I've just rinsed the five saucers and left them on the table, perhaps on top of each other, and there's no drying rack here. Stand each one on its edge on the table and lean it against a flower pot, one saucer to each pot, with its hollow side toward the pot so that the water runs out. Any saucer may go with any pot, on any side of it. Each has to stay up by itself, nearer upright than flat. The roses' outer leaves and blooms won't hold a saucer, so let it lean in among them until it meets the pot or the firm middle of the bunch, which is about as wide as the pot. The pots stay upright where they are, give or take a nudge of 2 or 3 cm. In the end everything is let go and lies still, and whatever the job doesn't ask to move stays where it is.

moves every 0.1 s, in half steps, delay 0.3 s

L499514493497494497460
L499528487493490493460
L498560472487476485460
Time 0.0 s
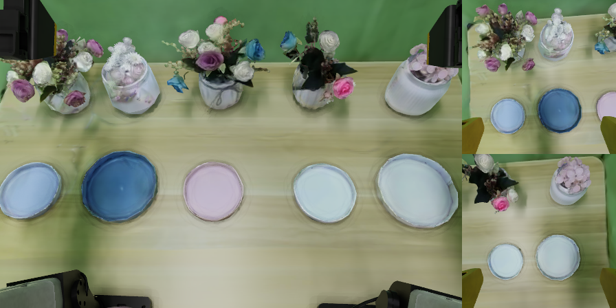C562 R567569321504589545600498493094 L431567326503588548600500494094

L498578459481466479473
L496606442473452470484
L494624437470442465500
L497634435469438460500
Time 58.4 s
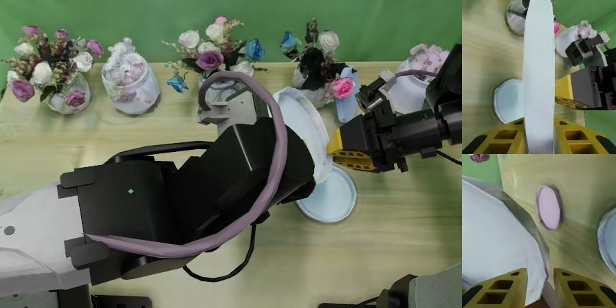C562 R533609311415552500552585496020 L517593303555557561573432498015

R433536480491506422500 L416440500499472525490
R428558468478518414500 L401408507505464523490
R432574470477526415500 L383412517506456527490
R443578476481530420500 L373430527504452531490
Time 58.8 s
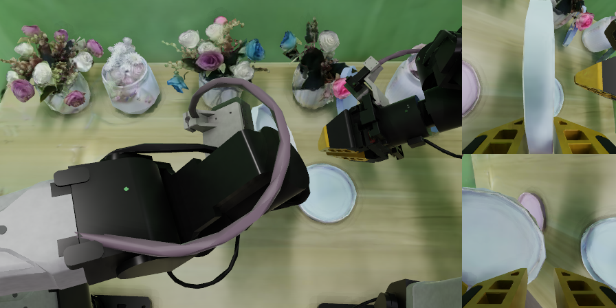C562 R526610313433574502574567510020 L505599301537572559587450506015

R457572485489532437500 L367452538505450536490
R462566497495528453500 L362468547507450540490
R471546507500524470500 L359480550504452545490
R476532506502520482500 L357484552503454551490
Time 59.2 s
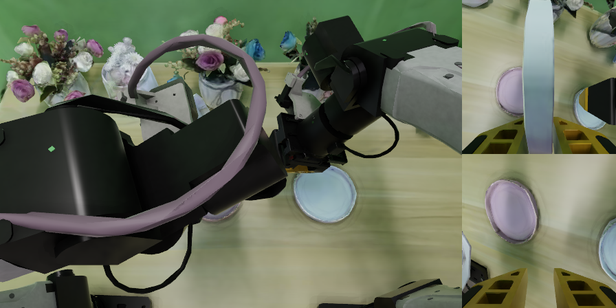C562 R510620308465593495593535506020 L481592302503579561594476526015

R485516511505516490500 L356486550503458554490
R492508510505512493500 L352488548500462559490
R500504508503508494500 L348502550497464565490
R501504510504506496500 L348516550491464570490
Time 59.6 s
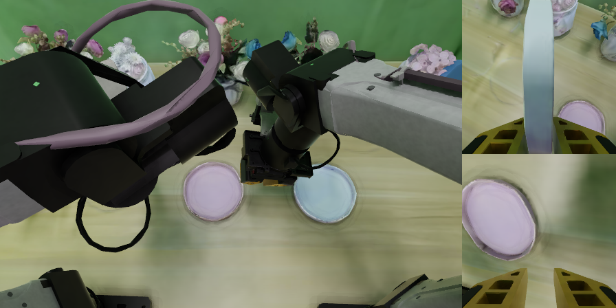C562 R504627307475597496597525499020 L456593309465577554585502552015

R501500510506504497500 L360528554488470567490
R500500508 L370532556487474563490
R501500507 L384532551486482553490
R501500504 L397530545485488543490
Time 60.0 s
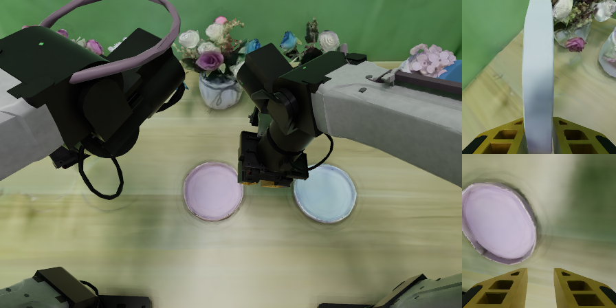C562 R504627307476597496597524496020 L432597318433563539566526571015

L415528540484496533490
L426530535482500525490
L439532528481504518490
L448534526480504513490
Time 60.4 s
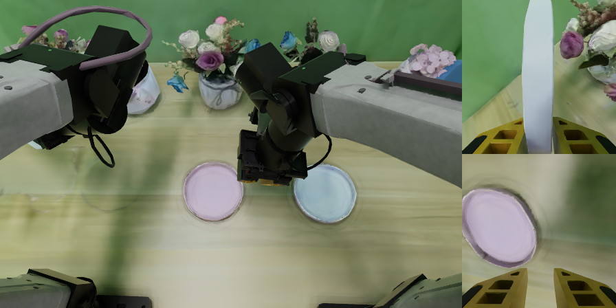C562 R504627308477597499597523496020 L415605329419550531552535578015

L462530518480504510490
L474526513481504506490
L486516505487504504490
L494510503491502502490
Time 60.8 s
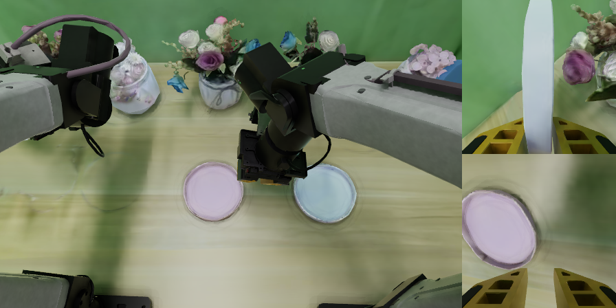C562 R504627308477597499597523496020 L406610334416546529549541577015

L497508500493502501490
L497506500
L497504500
L497504500
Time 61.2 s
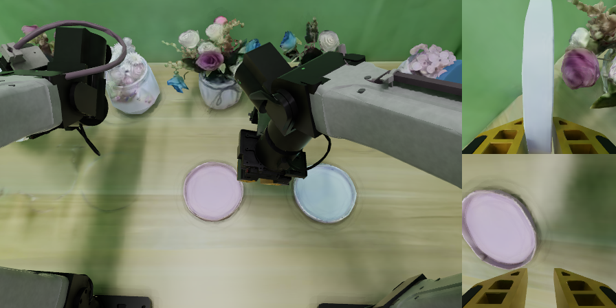C562 R504627309477597499597523496020 L405612335416546529550545574015

hold
hold
hold
hold
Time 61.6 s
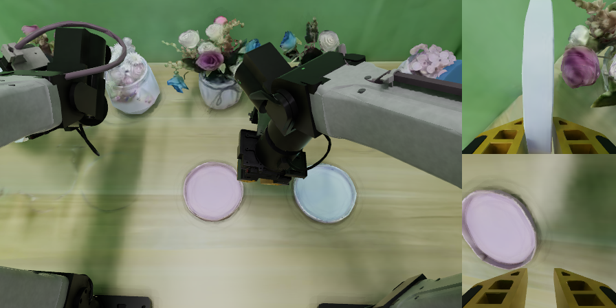C562 R504627309477597499597523496020 L405612335416547528550546573015

hold
R499510499 L497506503501502499490
R496516498 L495512507
R490532495 L490524509500506494490
R488548492496500498500 L487534515499510493490
R486562491492500497500 L486540518498514491490
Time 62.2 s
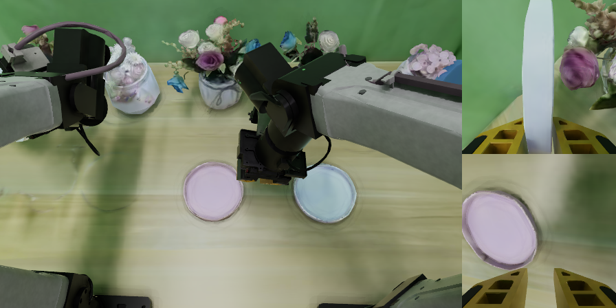C562 R504628309476597500597524496020 L404613336416546529551544574015

R489574488489502494500 L493546520493516490490
R493566490489502494500 L501540518490514492490
R496556490492502494500 L508532517492510494490
R500540494493502495500 L509520513494506497490
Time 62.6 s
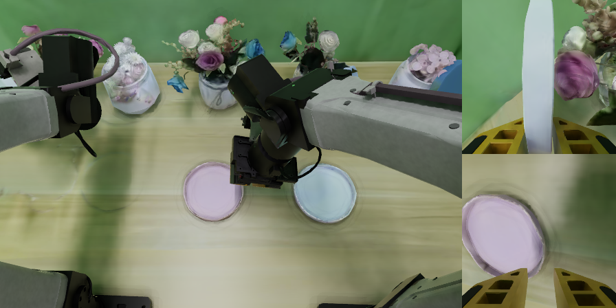C562 R500634309474597502597526498020 L401618339419548534555539574015

R503532492493502495500 L509510510
R505524493493502495500 L507500510
R505520493493502495500 L507498510
R505520493493502495500 L507498510
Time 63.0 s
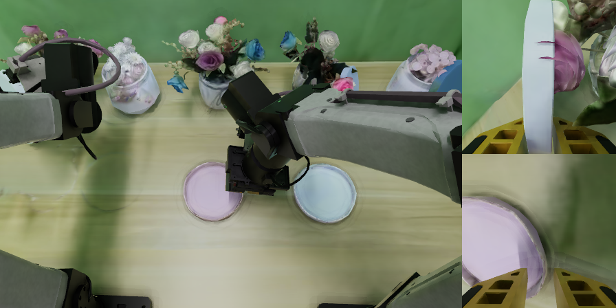C562 R499639309475597501597525498020 L401623340421551534558541570015

R505520493493502495500 L508498509
R505520493493502495500 L507498507
R504514496494502497500 L507496507
R503508497 L504498507
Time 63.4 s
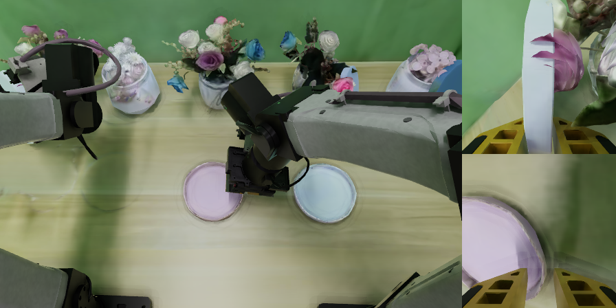C562 R499640308475597500597525497020 L401623340421551534558541570015

L504496507
L504496507
L504496507
L503496506
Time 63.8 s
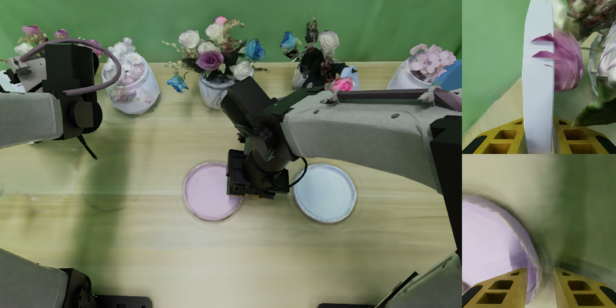C562 R500642308477597498597523496020 L401623340421551534558541570015

L503496506
L503496506
L503496506
L501498504
L503498503
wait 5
R500500500500500500480 L500498500501500501529
R500500500500500500480 L500498500501500501529
L500500500500500500521
hold
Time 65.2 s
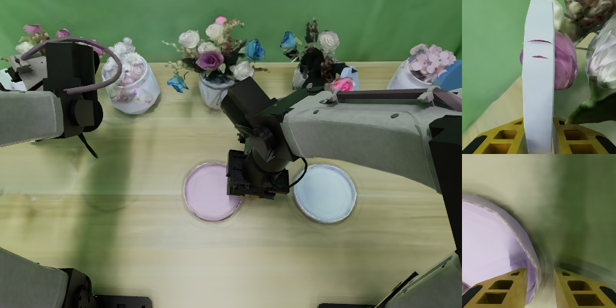C562 R499642308476597498597524496005 L402623341422552535559541570022

R503496500 L500496500
R503492500 L506494500
R501478501500500503498 L516482499
R496464504501500507498 L526470496
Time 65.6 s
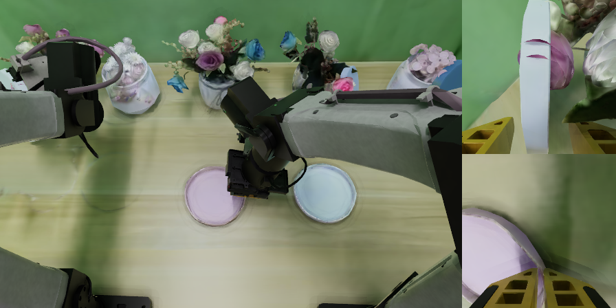C562 R499642308476597498597524495003 L402622341422552536559541570043

R484444509503498524498 L537446493506498500500
R469426523508498544498 L546424491513498499500
R452410530510498570498 L552410485520502490500
R441406527509496590498 L553410478524506478500
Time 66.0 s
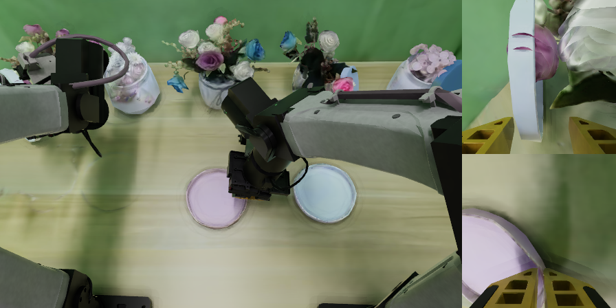C562 R500641306476597495597523494002 L407622340424555533561545565043

R439410513504494594498 L558422466523518460511
R436410504499490593498 L564434460522530442511
R436404501498488581499 L571448454520542427505
R438400503496490566499 L577462448515552421500
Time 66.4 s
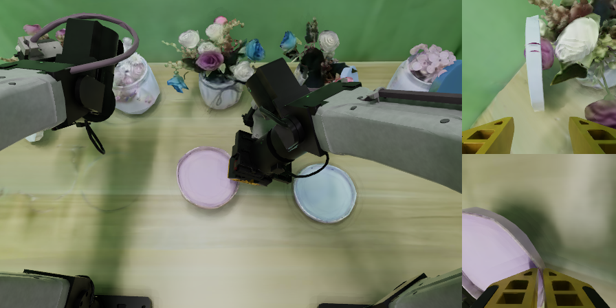C562 R494632314443582504582557494002 L416609336430559540568536564049

R443406503494492546499 L580476443509560418500
R450414505493494531499 L589482440507566418500
R458422511496496520499 L602486442509570418500
R458422516504494516499 L613484446511572417500
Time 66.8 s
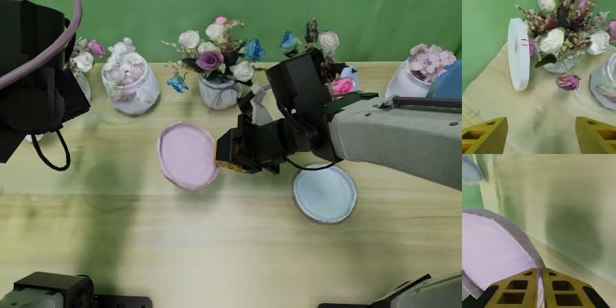C562 R487623316421562504562579497002 L424598329460571558584503554054

R467438508504494513499 L620484447515572419500
R474450504505494512499 L626486448518572419500
R480456502505494512499 L630490446517564430500
R480456505505494512499 L627498444514556438500
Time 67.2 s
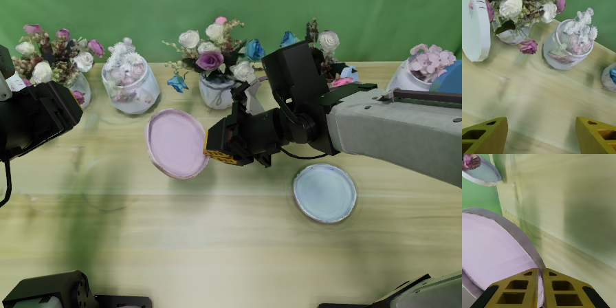C562 R483617318418557502557582493002 L435593318511574566588461529054

R480458502505494512499 L613498446511540455500
R480458502505492512499 L599502448504528469500
R483464502507494510499 L576506458500514479500
R489472502505496506499 L550514468494504484500
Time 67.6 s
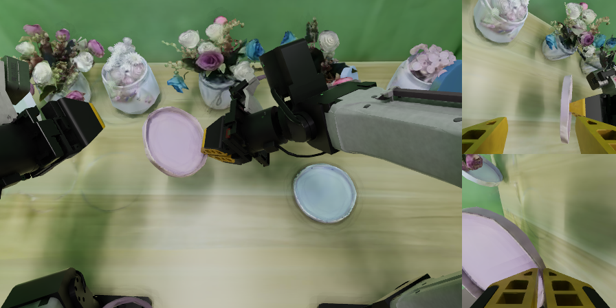C562 R482616318417556502556583492002 L452591311547560565577436503054

R494484500 L519526482488496490500
R499486501 L503528492489492494500
R500492500 L497526497492494497500
R501494501 L499524496493498498500
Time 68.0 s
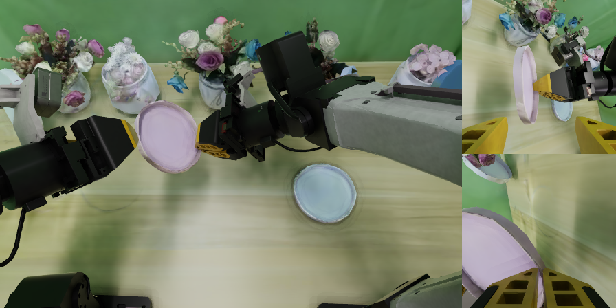C562 R480612318415553501553585495002 L463588306558553562571430493054

L500524494494500500500
L500524494
L502518496
L500510497
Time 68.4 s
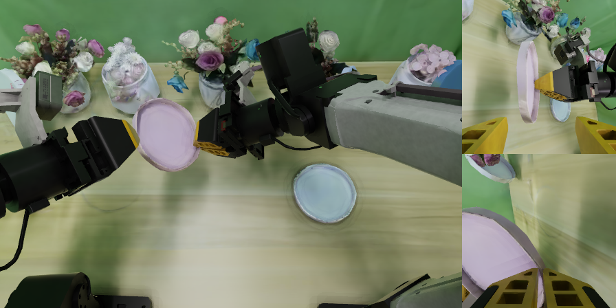C562 R480611318415553501553585495002 L462589306557554563571430496054

hold
hold
hold
hold
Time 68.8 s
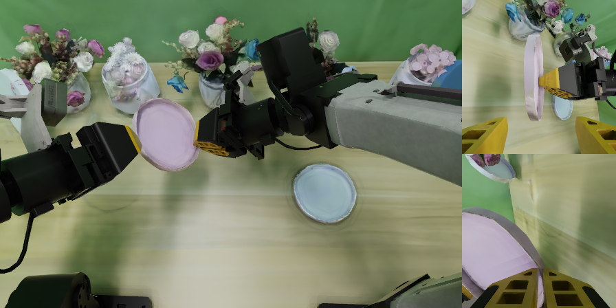C562 R480611318415553501553585495002 L462591305557555562571429498054

L504506502500502497500
L507514505500502494500
L517526509499504490500
L525534512498506486500
L531536513495508486500
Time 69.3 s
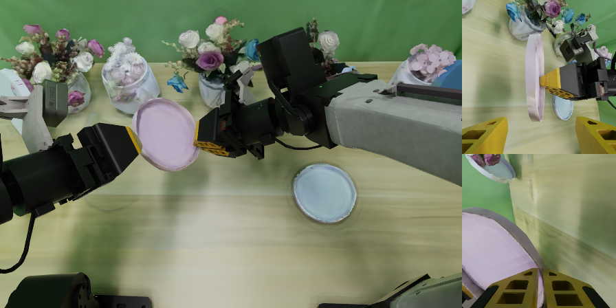C562 R480611318415553501553585495002 L462592306557554562571429497054

L533536513492506485500
L529526511491504490500
L521522508488500492500
L508514506492498497500
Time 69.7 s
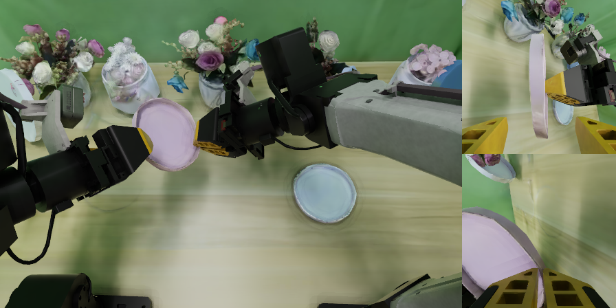C562 R480611318415553501553585495002 L466597309561549562567426492054

L501510504493496498500
L500508503
L500506503
L500506503
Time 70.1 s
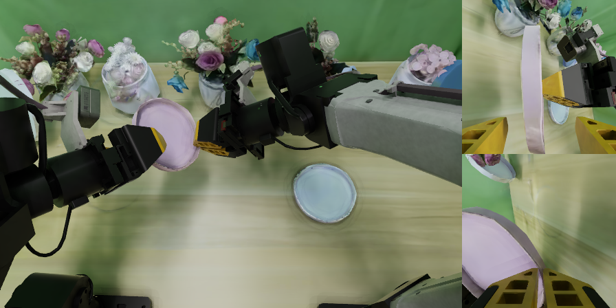C562 R480611318415553501553585496002 L469599310563549560565424494054

L500506503
L500504500
hold
hold
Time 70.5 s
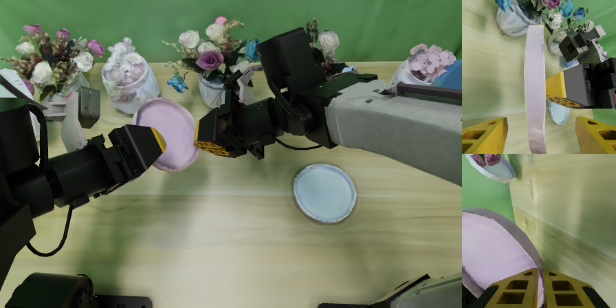C562 R480611318415553501553585496002 L469599310563550560565424495054

L500500500500500500460
L500500500500500500460
L500500500500500500467
L500500500500502500485
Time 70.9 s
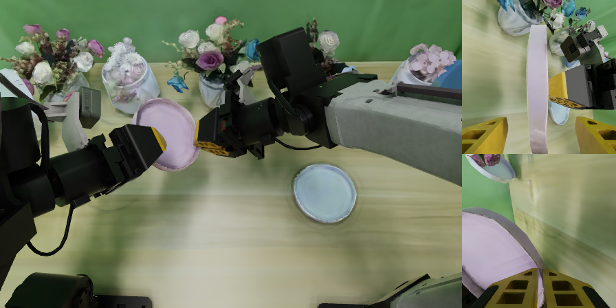C562 R480611318415553501553585496002 L469600310563550559565424496033

L500500500500502500488
L500500500500502500488
L500500500500502500488
hold
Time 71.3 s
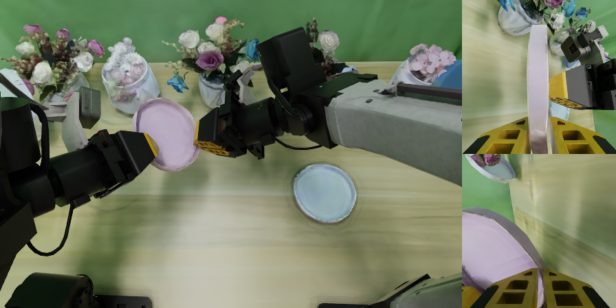C562 R480611318415553501553585495002 L469600310563550559565424496012

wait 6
L503498497
hold
hold
R500498497500500503519
R501498499500500503519
R513494496499500501512
R524494494 L497496503
R556496493496500490500 L496498504500494500490
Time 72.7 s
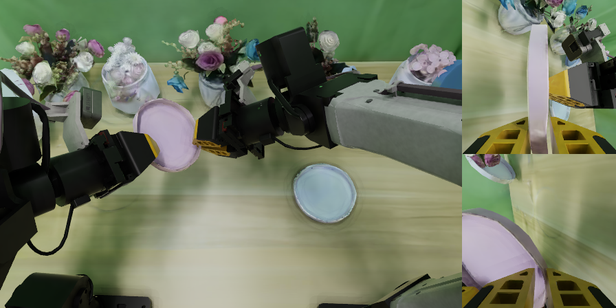C562 R480610319415552502552585497020 L469600310564550558565424495012

R581496494501498483500 L496498504500494503490
R608504494507496469500 L490502512499486514490
R626512496515494460500 L484506518500480527490
R643530497519492447500 L472508531501468545490
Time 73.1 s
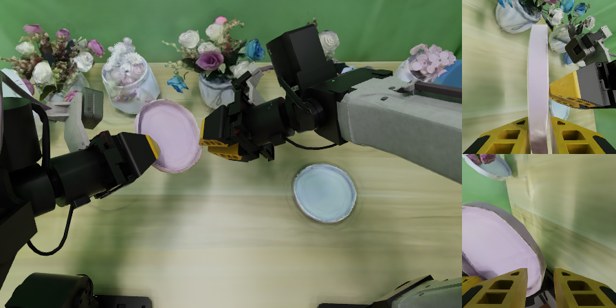C562 R488611316418557498557581489020 L469600310564550558565424494012

R657546497521490437500 L457504545504456561490
R665556493517486430500 L444502557506446575490
R670560491515486424500 L431502563510438585490
R669558489512486430500 L423498567514432593490
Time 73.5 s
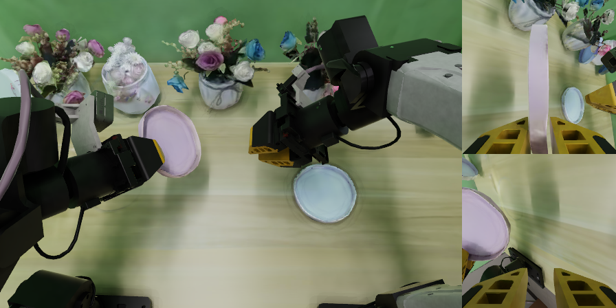C562 R509613312433574497574566487020 L470604311551563559578437499012

R665554485507488434500 L418492567518430594490
R648550478501488448500 L419482566524430595490
R632550469496488460500 L422474563527432592490
R601546465493490474500 L431466563530438589490
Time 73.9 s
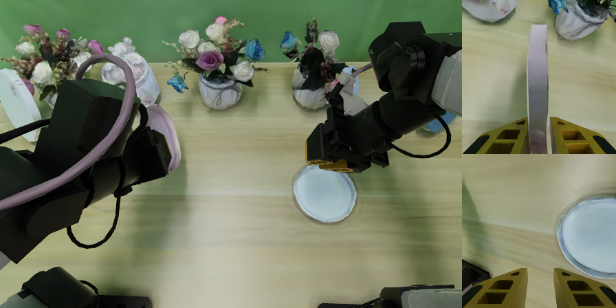C562 R534619312459591502591541492020 L465611317505579561596480518012

R573544461488490484500 L439462564534444585490
R544536465486490491500 L449466566536454572490
R526534469486492494500 L456470570537464561490
R513532469486494497500 L457480574535476541490
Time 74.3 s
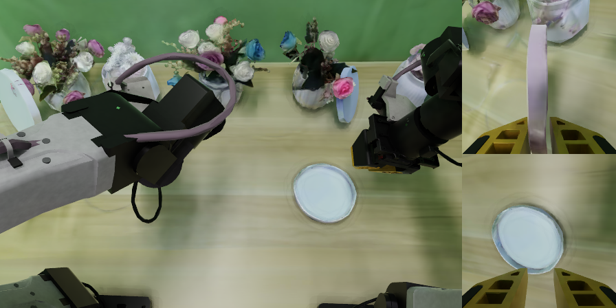C562 R551622312473596505596528494020 L455615322455571555588525540012

R507532469485496498500 L453490579530484530490
R506530471485498498500 L453494573522492521490
R506530471485500498500 L452502563509498522490
R506530471483500499500 L458506543499502523490
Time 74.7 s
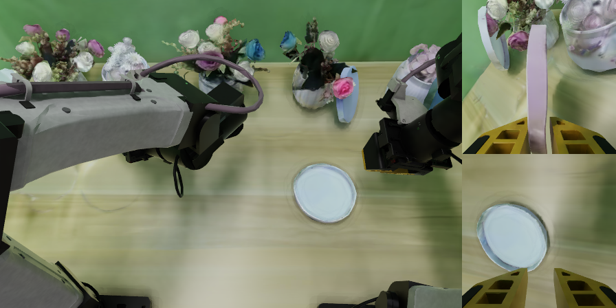C562 R554623311475597505597525498020 L448617333428548550569542559012

R505524476486500499500 L458512522489502524490
R502514485492500500500 L467510506488502522490
R502506493 L475504499491500519490
L482500495494498517490
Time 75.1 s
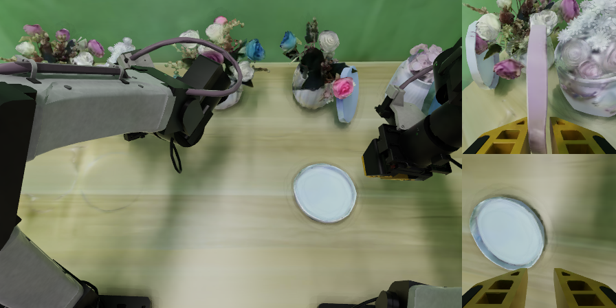C562 R555626309475597500597525497020 L444618343428544553569537562012

L483500494497498514490
L485500495499496514490
L483498494499496514490
L485498495499496511490
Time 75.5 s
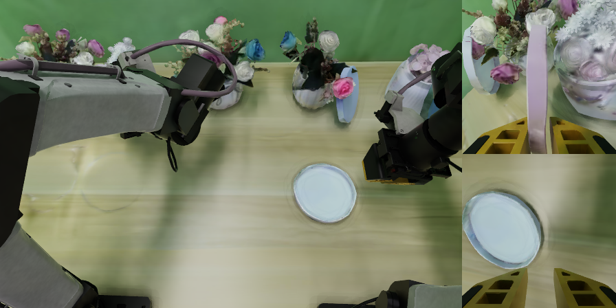C562 R555627308476597499597524496020 L443619344427544553569541560012

L489496497501498507490
L493498498
L496500498
hold
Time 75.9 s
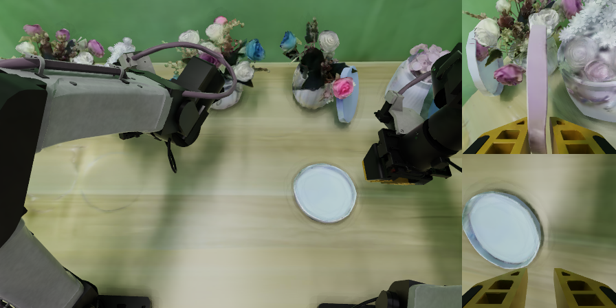C562 R555627308476597499597524496020 L441619343425541552566544561012

hold
hold
hold
R496508498 L498506504
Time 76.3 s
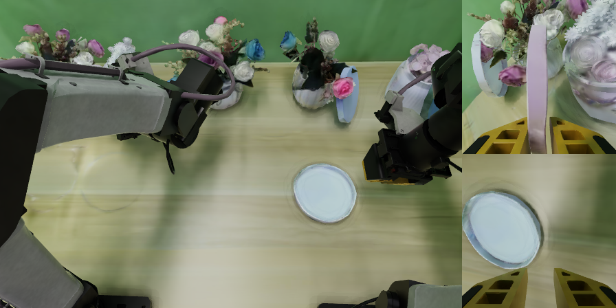C562 R555627308476597499597524496020 L440619343424540551565546561012

R494514497 L495510507499498499490
R489530497 L490522509497496500490
R486542502 L488532516494494500490
R483552499 L489536524496494498490
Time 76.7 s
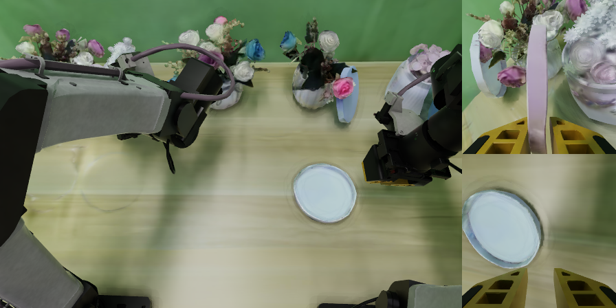C562 R555628306475597497597525496020 L440619344424540551565545561012

R476554497 L494536529497496497490
R477544499 L506524530
R479534500 L514514530
R484520504 L517504528502500493490
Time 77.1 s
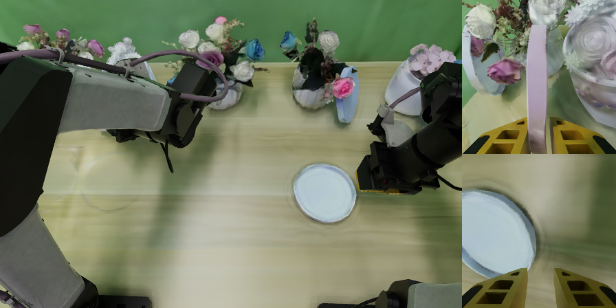C562 R554636306476597499597524496020 L437626345421540547562548562012

R486512505 L519498526505500493490
R490506504 L516498521503500492490
R491504505 L513498518503500492490
R491500508 L513498518503500492490
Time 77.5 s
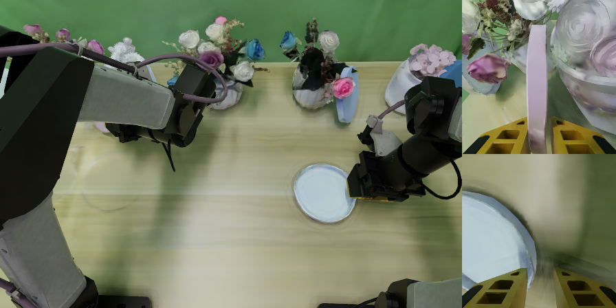C562 R552641306475597498597524496020 L437628347421540546561550562012

R491500508 L512498516503500492490
R491500508 L512498516505500490490
R491500508 L511498512505500493490
R494500505 L507500507
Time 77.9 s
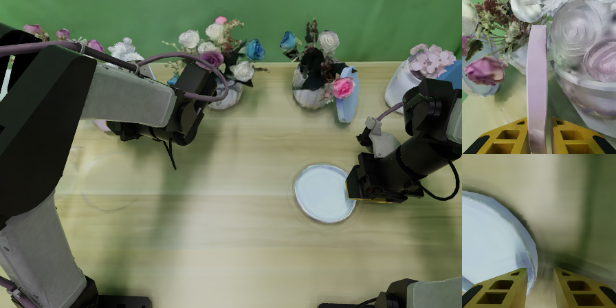C562 R552641305475597497597524496020 L437628347421540546561550562012

R496498504 L504500504
hold
hold
hold
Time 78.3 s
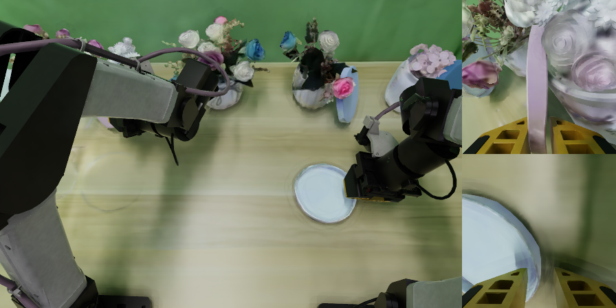C562 R551642306476597498597524496020 L438628349422541547562548562012

hold
R500498503500500500480 L503500500500500500522
R500498503500500500480 L503500500500500500522
R500498503500500500495 L501500499500500500517
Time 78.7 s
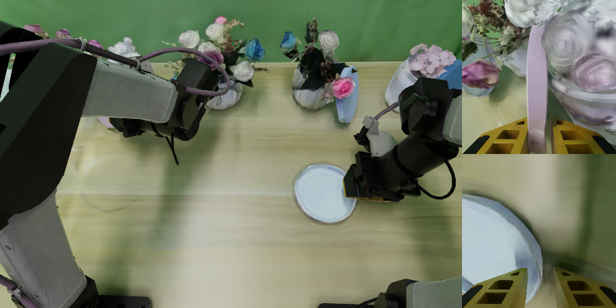C562 R551642306476597498597524495020 L438628349422541547562547562012

R501498501500500500495
R501498501501500499495
hold
hold
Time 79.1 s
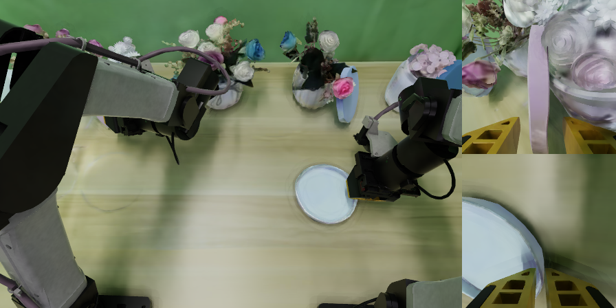C562 R551642306476597498597524495005 L439628349422542547562547563033

hold
R501494501 L501496499
R501490501 L506492497
R498478504501500504495 L516480496
R495464507502500509495 L528468498
R485444519507500526495 L551450497507502496500
R477432529512500540495 L564438493512502492500
R466424537514500563495 L576432485515508478500
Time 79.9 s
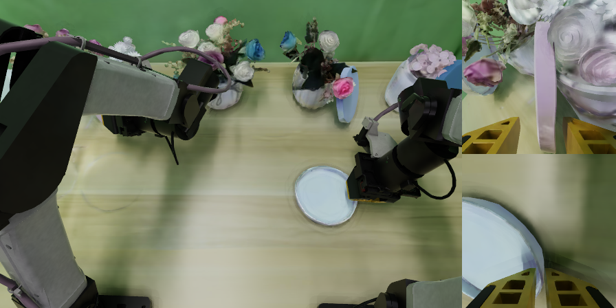C562 R550640305474596495597526495005 L439627347421542544561551561033

R454424539516500580495 L582430477520512466500
R443428541516500588495 L588426457517520447521
R436428542518500591495 L593422448516528431521
R437422547521500576495 L592432432509538421510
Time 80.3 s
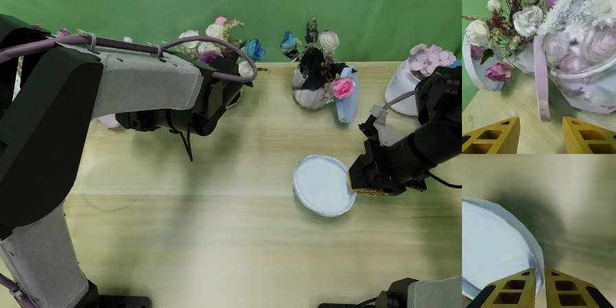C562 R546630307450587495587549492005 L450619344425545548566549557033

R443420550523504563495 L587450418499544419500
R450422549522504542495 L589468411494550422500
R453430543517504528495 L596474410492554423500
R460444531512502516495 L602480410492558426500
